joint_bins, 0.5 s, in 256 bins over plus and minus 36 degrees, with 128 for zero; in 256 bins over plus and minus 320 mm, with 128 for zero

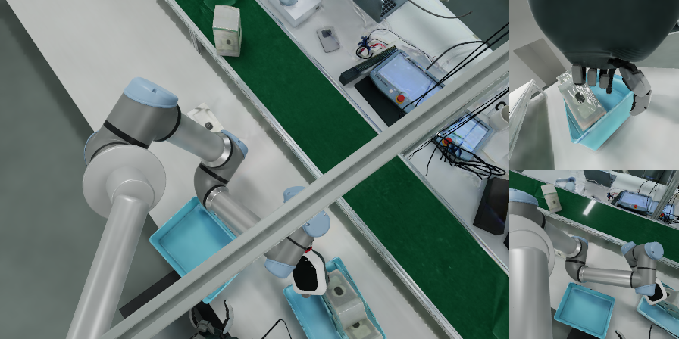R joints -4 -85 130 -194 -117 91, -26 -11 205, 31 95 3, -95 30 7, 96, tips 39 54 200, 47 167 207, 32 113 125, 3 132 142, -23 143 118. L joints -20 -152 -101 58 136 172, 308 -88 125, 0 0 -100, -4 -100 0, 72, tips -26 73 200, -31 159 207, -19 114 125, -3 124 104, 16 127 84. Camera 152 3 1516, 14 23 -96, 86 -51 0

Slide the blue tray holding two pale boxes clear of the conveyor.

128 128 128 128 128 128 255 128 128 128 128 128 128 128 128 128 128 128 128 128 128 128 131 134 135 116 125 129 195 128 128 128 128 128 128 128 128 128 128 128 128 128 128 128
